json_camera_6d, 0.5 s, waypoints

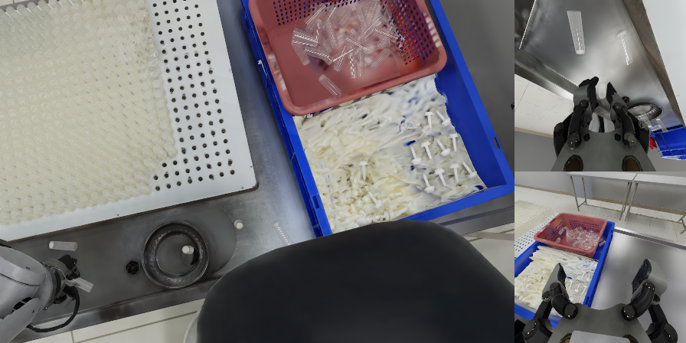R 428 -137 721, -54 -74 39, 83 -56 9, 121. L -337 193 871, -2 15 99, 48 -87 14, 13. Camera 936, 0 -18 -98
{"right": {"position": [0.428, -0.137, 0.721], "rotation": [-0.149, -0.368, -0.918, 0.826, -0.557, 0.089], "gripper": 0.121}, "left": {"position": [-0.337, 0.193, 0.871], "rotation": [-0.878, -0.475, 0.054, 0.478, -0.867, 0.144], "gripper": 0.013}}

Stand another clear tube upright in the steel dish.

{"right": {"position": [0.428, -0.137, 0.721], "rotation": [-0.149, -0.368, -0.918, 0.826, -0.557, 0.089], "gripper": 0.121}, "left": {"position": [-0.294, 0.160, 0.851], "rotation": [-0.079, -0.996, -0.049, 0.997, -0.080, 0.012], "gripper": 0.000}}
